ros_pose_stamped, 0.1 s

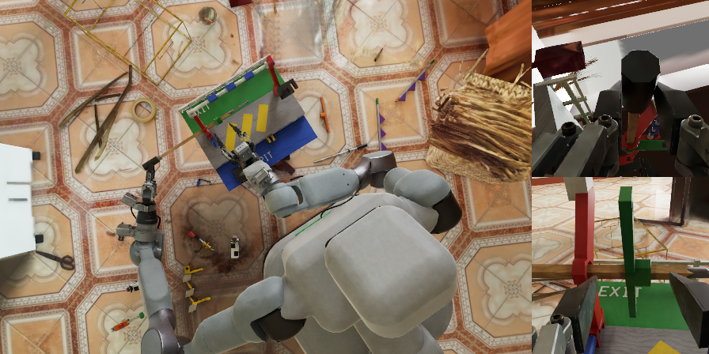R 470 87 434, 97 8 -23, 9 -100 0, 54. L 508 339 415, 74 -65 20, -26 0 96, 22. Camera 223 91 1533, 4 -3 -100, -56 -83 0
right_pose: {position: {x: 0.4696, y: 0.0871, z: 0.4342}, orientation: {x: -0.785, y: -0.033, z: -0.618, w: 0.028}}
right_gripper: {position: 0.0542}
left_pose: {position: {x: 0.5080, y: 0.3387, z: 0.4151}, orientation: {x: 0.596, y: 0.210, z: 0.381, w: 0.675}}
left_gripper: {position: 0.0219}

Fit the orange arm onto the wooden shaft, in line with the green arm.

right_pose: {position: {x: 0.4594, y: 0.0545, z: 0.4394}, orientation: {x: -0.790, y: -0.079, z: -0.605, w: 0.061}}
right_gripper: {position: 0.0554}
left_gripper: {position: 0.0000}
